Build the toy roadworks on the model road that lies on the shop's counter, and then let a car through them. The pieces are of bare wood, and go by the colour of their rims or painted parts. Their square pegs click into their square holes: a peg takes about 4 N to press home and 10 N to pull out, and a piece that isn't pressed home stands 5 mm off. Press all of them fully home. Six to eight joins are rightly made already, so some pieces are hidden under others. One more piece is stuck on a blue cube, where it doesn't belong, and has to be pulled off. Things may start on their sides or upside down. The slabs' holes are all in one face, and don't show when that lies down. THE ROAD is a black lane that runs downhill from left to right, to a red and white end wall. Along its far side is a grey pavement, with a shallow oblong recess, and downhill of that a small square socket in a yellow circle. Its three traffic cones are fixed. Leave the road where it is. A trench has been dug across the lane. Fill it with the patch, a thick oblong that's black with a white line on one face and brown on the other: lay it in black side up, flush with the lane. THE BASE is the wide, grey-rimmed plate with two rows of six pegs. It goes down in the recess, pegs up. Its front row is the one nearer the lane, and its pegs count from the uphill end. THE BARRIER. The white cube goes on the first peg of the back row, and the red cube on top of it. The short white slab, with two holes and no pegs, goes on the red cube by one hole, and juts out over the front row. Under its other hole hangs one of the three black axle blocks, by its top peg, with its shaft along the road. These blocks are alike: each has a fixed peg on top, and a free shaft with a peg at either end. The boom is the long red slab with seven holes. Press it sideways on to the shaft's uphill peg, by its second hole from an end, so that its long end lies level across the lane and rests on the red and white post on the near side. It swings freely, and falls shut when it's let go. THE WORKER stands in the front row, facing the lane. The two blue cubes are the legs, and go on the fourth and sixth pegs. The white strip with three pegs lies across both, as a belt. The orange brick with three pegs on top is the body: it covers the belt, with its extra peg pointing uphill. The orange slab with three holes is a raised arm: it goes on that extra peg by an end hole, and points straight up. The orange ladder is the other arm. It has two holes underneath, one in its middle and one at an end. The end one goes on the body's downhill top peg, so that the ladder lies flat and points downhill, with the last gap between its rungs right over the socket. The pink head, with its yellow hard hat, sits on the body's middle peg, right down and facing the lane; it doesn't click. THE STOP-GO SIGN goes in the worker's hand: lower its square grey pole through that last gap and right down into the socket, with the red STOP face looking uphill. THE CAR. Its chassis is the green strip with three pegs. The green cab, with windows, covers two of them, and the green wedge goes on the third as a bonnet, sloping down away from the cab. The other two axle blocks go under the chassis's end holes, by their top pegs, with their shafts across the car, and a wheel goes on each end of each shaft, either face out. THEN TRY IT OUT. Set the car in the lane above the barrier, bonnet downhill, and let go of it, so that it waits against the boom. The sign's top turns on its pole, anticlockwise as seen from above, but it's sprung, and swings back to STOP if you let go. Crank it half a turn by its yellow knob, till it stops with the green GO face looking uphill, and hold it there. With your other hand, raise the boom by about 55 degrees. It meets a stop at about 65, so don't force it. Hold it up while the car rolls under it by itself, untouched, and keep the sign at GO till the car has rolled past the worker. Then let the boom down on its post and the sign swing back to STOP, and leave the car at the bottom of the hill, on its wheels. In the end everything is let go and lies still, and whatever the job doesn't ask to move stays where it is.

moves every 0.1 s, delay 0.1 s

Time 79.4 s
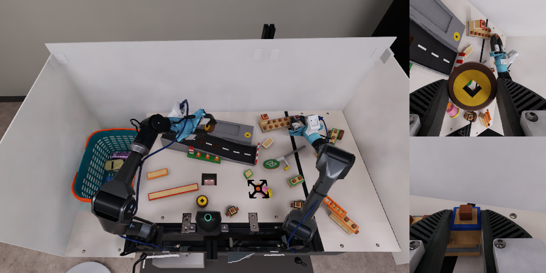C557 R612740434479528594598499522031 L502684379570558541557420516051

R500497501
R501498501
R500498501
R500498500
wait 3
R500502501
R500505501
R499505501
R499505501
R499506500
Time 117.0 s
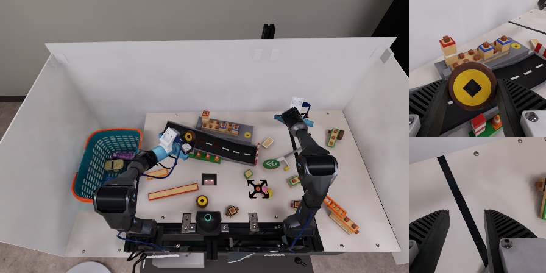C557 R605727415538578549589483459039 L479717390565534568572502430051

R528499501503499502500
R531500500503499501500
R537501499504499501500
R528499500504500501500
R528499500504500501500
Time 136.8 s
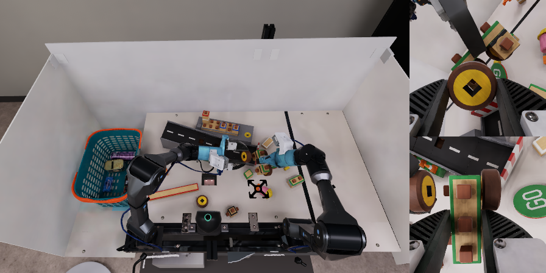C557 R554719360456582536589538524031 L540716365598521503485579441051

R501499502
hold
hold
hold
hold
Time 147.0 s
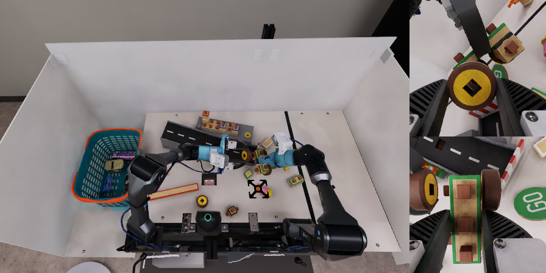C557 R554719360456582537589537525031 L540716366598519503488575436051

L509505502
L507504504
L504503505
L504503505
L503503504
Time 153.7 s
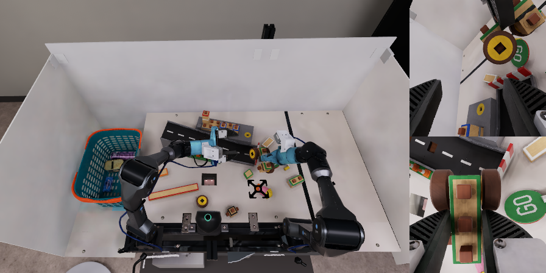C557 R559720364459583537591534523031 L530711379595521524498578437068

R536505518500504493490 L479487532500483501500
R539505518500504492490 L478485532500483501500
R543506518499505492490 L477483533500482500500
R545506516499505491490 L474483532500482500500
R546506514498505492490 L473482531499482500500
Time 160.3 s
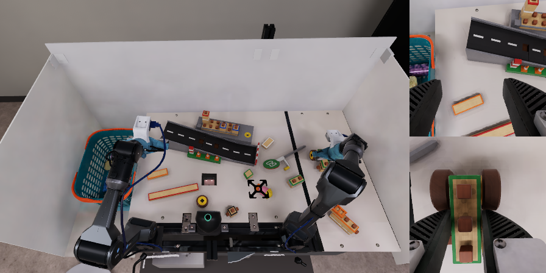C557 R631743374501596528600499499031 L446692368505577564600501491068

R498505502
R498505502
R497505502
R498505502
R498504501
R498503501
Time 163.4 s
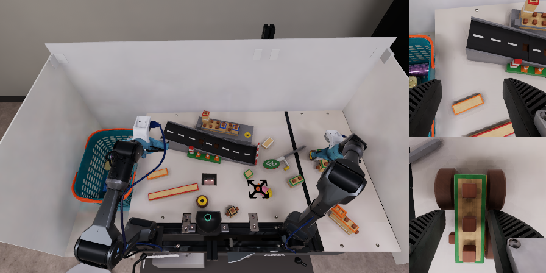C557 R630743374498596527600502501048 L446692368505577564600501491068

R489456494498511499500
R479466493497517500500
R472479491495521501500
R471486489495522501500
R472491486495523500500
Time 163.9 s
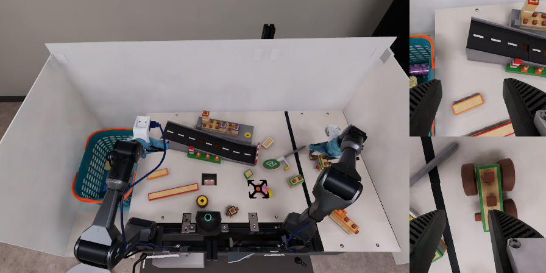C557 R622732371498598521598505483048 L446692368505577564600501491068

R474493484496524499500
R477494483497525497500
R479495483497525497500
R481497483498524496500
R483498483499524495500
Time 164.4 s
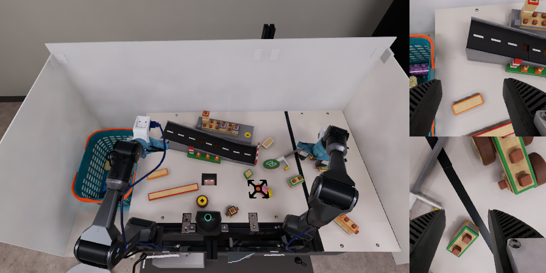C557 R609732365503599513588503453048 L446692368505577564600501491068

R485499483501524495500
R486499483502525494500
R489501484503525494500
R490502486504524493500
R493504488506522493500
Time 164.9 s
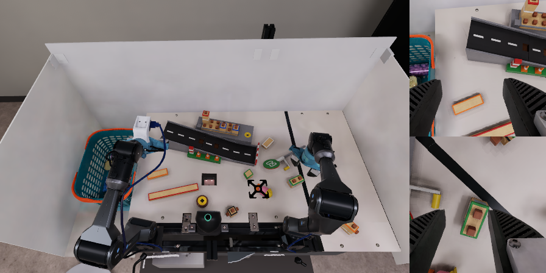C557 R601734356511599506568497427048 L446692368505577564600501491068

R495504491507520493500
R498502495508516494500
R500502499508512495500
R502502502507508495500
R503502503506505496500
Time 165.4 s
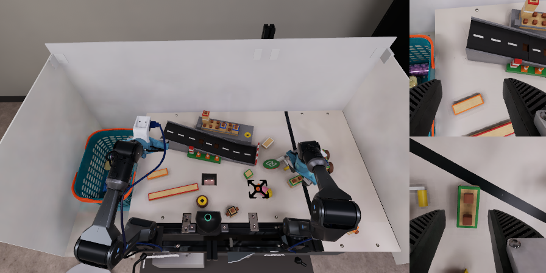C557 R597738350519598505549495413048 L446692368505577564600501491068

R503501504506504496500
R503501504506504497500
R502501504506504497500
R503499505506502497500
R503497506506501497500
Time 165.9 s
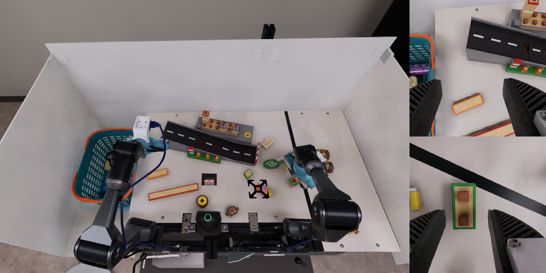C557 R596742348521598506542496409048 L446692368505577564600501491068

R504495507505500497500
R504494508505500498500
R504494507504499498500
R504493507504499498500
R503494506504499498500
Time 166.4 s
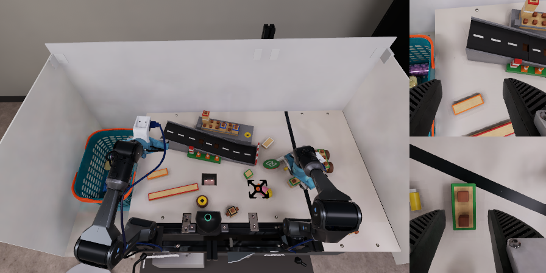C557 R596742349522597507542497409048 L446692368505577564600501491068

R502496505503500499500
R501497504
R500499502
hold
hold
R502507502500500500513
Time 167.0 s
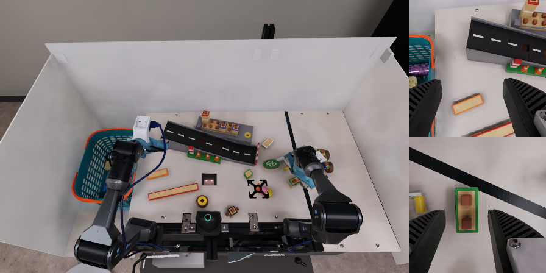C557 R597741350523597510542499409048 L446692368505577564600501491068

R503515502500501500513
R504521502500500500507
R504525498
R503523496
R503518496
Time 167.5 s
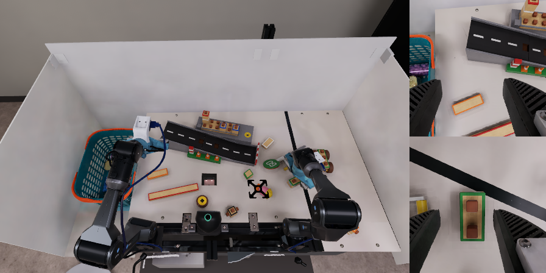C557 R598745352523596513543502410061 L446692368505577564600501491068

R503515495
R503515495497501500500
R502515494497501500500
R502516494497501500500
R502516494497501500500
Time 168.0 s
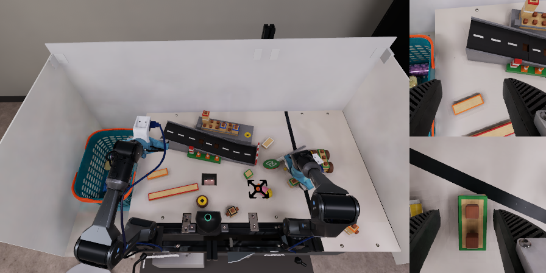C557 R598749352523596513543502410061 L446692368505577564600501491068

R502513494497501500500
R502509494497501500500
R502507494497501500500
R502507493497501500500
R502507493497501500500
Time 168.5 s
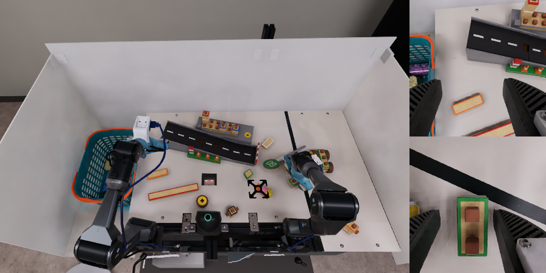C557 R598751353524596513543502410061 L446692368505577564600501491068

R501507493497501500500
R501505494
R501503497
R500501498
hold
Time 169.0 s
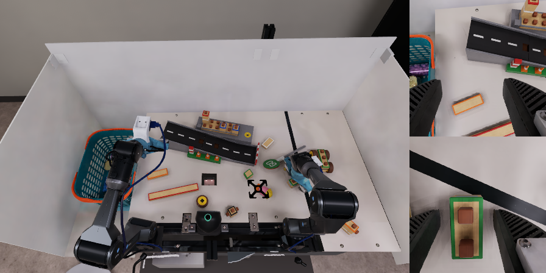C557 R599752351524597511542500409061 L446692368505577564600501491068

hold
R500500500500500500460
R500500500500500500460
R500500500500500500460
R500500500500500500470
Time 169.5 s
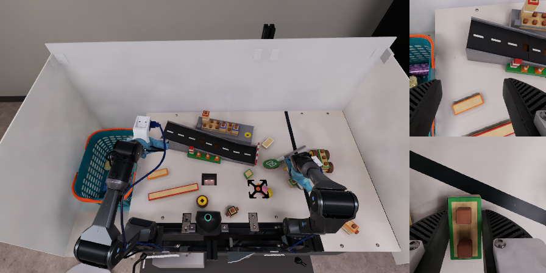C557 R599752351524597510542499409031 L446692368505577564600501491068

R500500500500500500470
R500500500500500500470
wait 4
R500491501
R501482502
R505472510498493501490
R509464517497487502490
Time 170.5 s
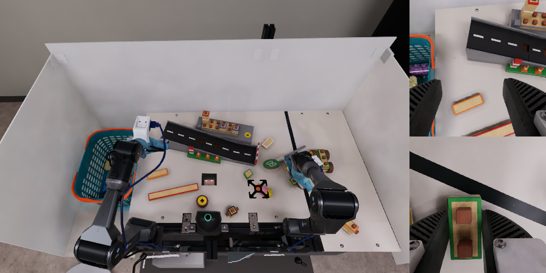C557 R599750351524597510543499410031 L446692368505577564600501491068

R512465522496481503490
R513469524496478504490
R514475523496477504490
R514479522496476505490
R515481521498476504490
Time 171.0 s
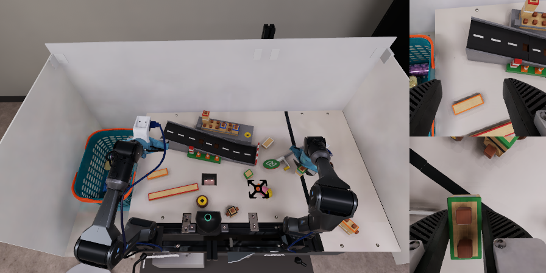C557 R606738361518598511564497423031 L446692368505577564600501491068

R516482521499476504490
R517484521500475503490
R519484522501475503490
R520485521502475502490
R521486520503476502490
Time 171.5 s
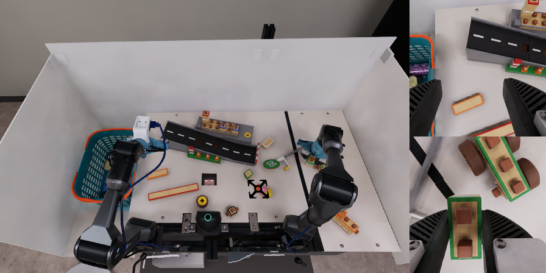C557 R614733369510599514586498448031 L446692368505577564600501491068

R522487519504476501490
R523488518504476501490
R515491513503483501490
R513493512504485500490
R512494511504486500490
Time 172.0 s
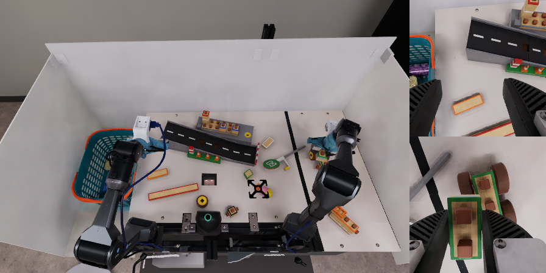C557 R624730375505598519597500475031 L446692368505577564600501491068

R513494511504486499490
R511494510504489499490
R508497508504491500490
R506499507504493500490
R506499508504494500490
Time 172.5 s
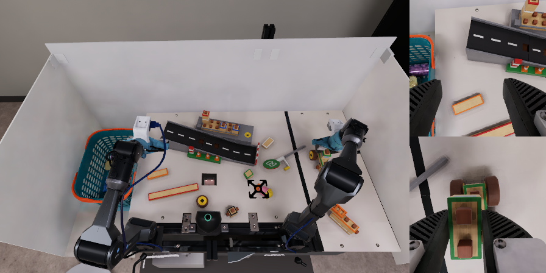C557 R629731377502598521599500490031 L446692368505577564600501491068

R507499509504494499490
R507499509505494499490
R508498510505495499490
R506497509505496499490
R503496508504498499490
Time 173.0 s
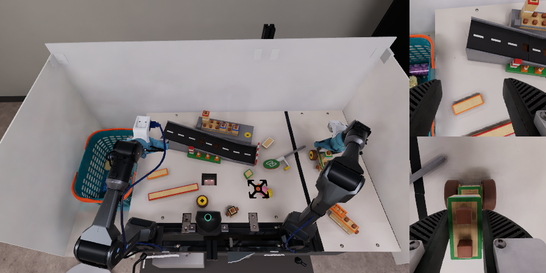C557 R631733378501597523600500497031 L446692368505577564600501491068

R502494508504499499490
R501494507504500500490
R501494507503500500490
R501494507503500500490
R501495506
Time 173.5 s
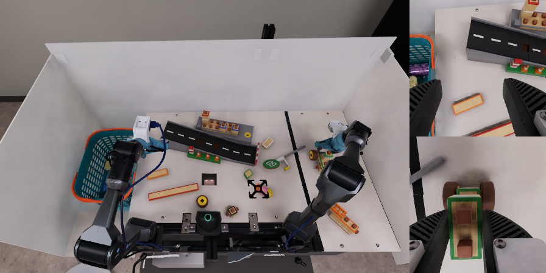C557 R631733378501597524600500498031 L446692368505577564600501491068

R500496504
R500498502
R501499501
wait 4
R500503500
R500506500
R499508499
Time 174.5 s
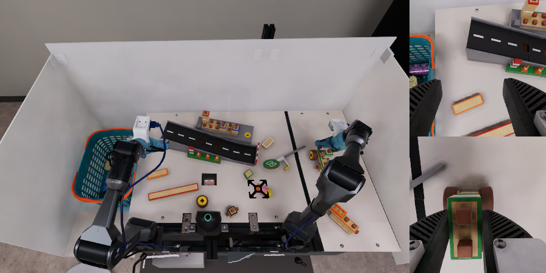C557 R632732380501597526600500498031 L446692368505577564600501491068

R498510498
R497509497
R497507497
R498505498
R498505498
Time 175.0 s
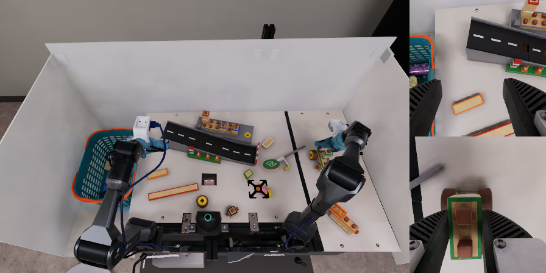C557 R632733380502596527600499498031 L446692368505577564600501491068

R497505497
R497504498
R498504498
R498502499
R499502499
hold
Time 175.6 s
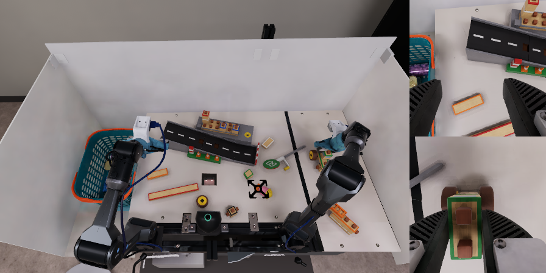C557 R632734380501597526600500498031 L446692368505577564600501491068

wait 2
R500502500
R500504500
R500506500
R500506500
R500504501
R500502500
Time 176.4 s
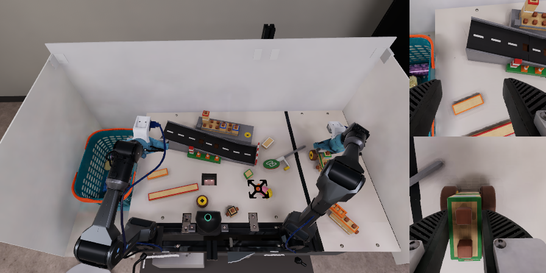C557 R631736380501597526600500498031 L446692368505577564600501491068

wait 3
R499504498499500500490
R497508496498500501490
R496512494496499502490
R494515491495499503490
R493518489494499504490
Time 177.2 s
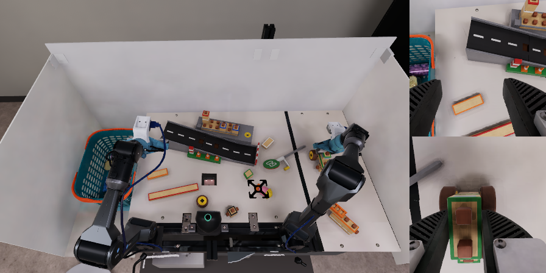C557 R631737380501597526600500498031 L446692368505577564600501491068

R492522487492499504490
R490526485491499505490
R489529483490499506490
R488532481489499506490
R486534479488499507490
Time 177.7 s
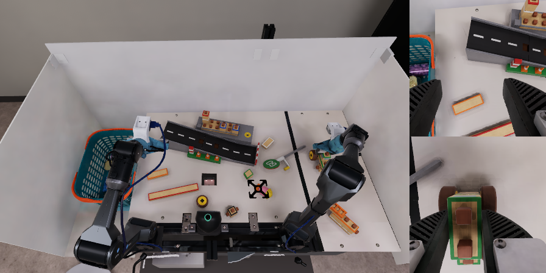C557 R631738380501597526600500498031 L446692368505577564600501491068

R486531479488499507490
R487531480489499507490
R491521486492499505490
R494512492496500503490
R497504497499500501490
R500497502501500499490
R500498502
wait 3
R498490501 L507506500498501498512
R497481502 L514512499495501496512
R485475505503500503490 L524520498491501494507
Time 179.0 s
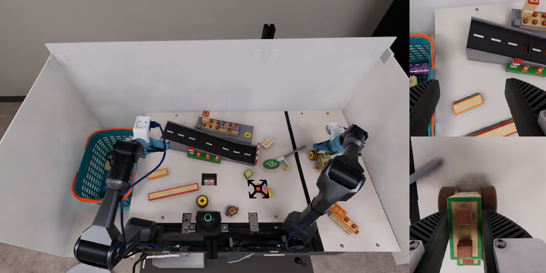C557 R631738380500597525600500498031 L446692367505577563600501491076

R473471508505499504490 L533527496487501492500
R471473507506499504490 L530526495488501493500
R464475508507499506490 L530527492486501493500
R460478507507499508490 L531528490485501494500
R455480506508498509490 L534530488484501494500
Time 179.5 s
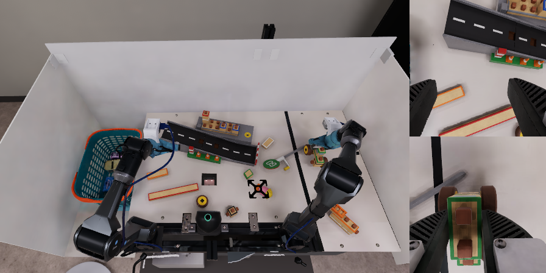C557 R622730383495595531600505499031 L457700366513584552599491490079

R466483504506499507490 L525523490488500496500
R465484503506499507490 L524523487488500496500
R463483503506499507490 L526525484486500496500
R456482503507499509490 L531529481484500496500
R467484504506499506490 L523523485487500498500
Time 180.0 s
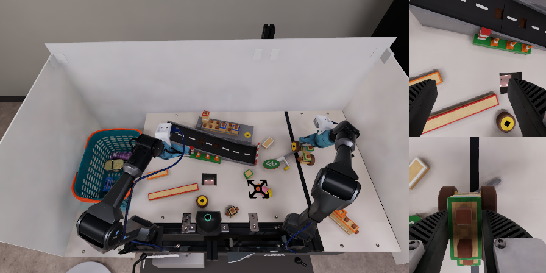C557 R606726384484591537599517502031 L469710361519591536598483492079

R467484503507499507490 L522523483487499499500
R464484502508499508490 L523524480486499499500
R458483501509500510490 L527528476483499499500
R468484502507500507490 L520522481487500500500
R467484501507499507490 L518522479487499501500
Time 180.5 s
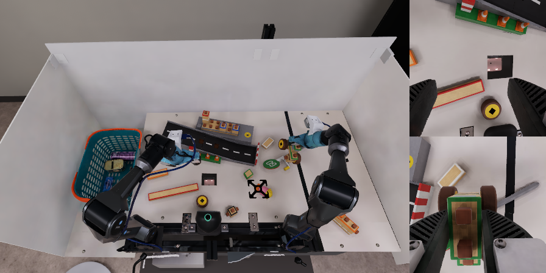C557 R592723384474587542596527505031 L477718356520595523598480496079

R465484499507500508490 L519523475486499502500
R458483497508500511490 L522527470483498502500
R468485499506500508490 L516521477486499502500
R467486497506500509490 L515521476487499503500
R465485495507500510490 L515522473486499504500
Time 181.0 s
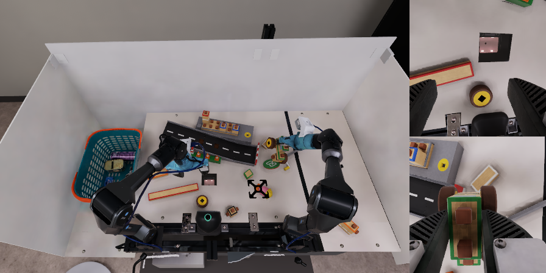C557 R579720382464581547593537508031 L484726348518598508598482501079

R458485493507500512490 L517526467484498505500
R468486495506499509490 L512520474487499504500
R468486493506500510490 L509520474488499505500
R466487490506500511490 L509521472487499506500
R460487487507500513490 L510525468485498508500
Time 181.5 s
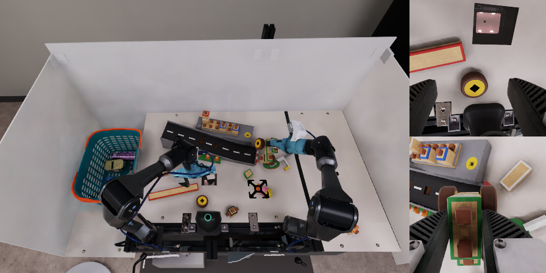C557 R565718378454573551587548509031 L490734340513599494599487505079

R469488491506499510490 L507519474488498506500
R472490490505500510490 L504516479490499506500
R474491489505501510490 L502514483492500506500
R475493489505501510490 L501514484492500506500
R477493489504500509490 L501512485492500505500
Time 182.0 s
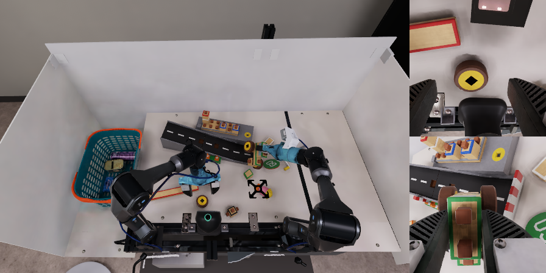C557 R553717373445564554579560510031 L492741333506598482600495508079

R482492492504500507490 L501510488493500504500
R486493494504500506490 L500506490495500503500
R489494495504500505490 L499503492496500502500
R490495495503500504490 L499501493497500502500
R490495495503500504490 L499501494497500502500
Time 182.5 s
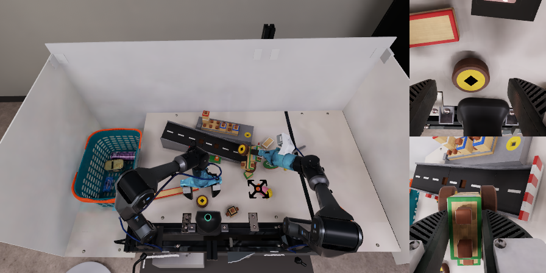C557 R548718369441558556574566510031 L493743331503598479600498509079

R491495496503500504490 L499501494497500501500
R491495496503500504490 L499501494497501501500
R492494496503500504490 L499501495
R494493497503499503490 L499501496
R495492499503499502490 L500500498
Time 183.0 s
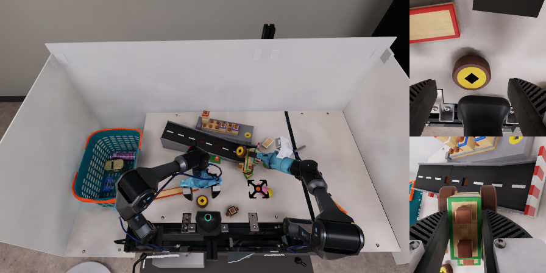C557 R546720368440556557572569509031 L493744330503597477600499509079

R496491500503499501490
R496491500503499501490
R497491500503499501490
R497492500
R497493500
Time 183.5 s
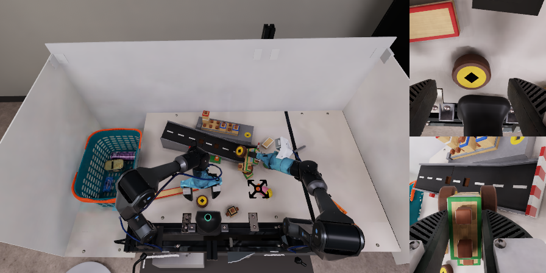C557 R545719368440555558572569510031 L493744329503597476600499509079

R497495499
R498496499
R498498499
R498499499
R498499500
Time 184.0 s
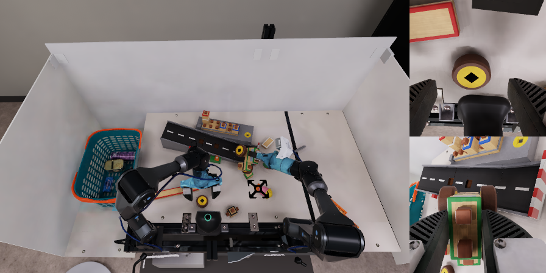C557 R545718368439554558572569511031 L493744329503597476600499509079

hold
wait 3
L499506498499500501500
L500510496498501501500
L500513496
L500510498
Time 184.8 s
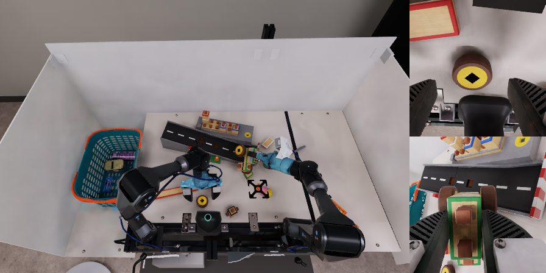C557 R544718367439554558571569512031 L492745328501597474600501508079

L502510501
L504510504
L505511504503500498500
L505512504503499498500
L505511504503499498500
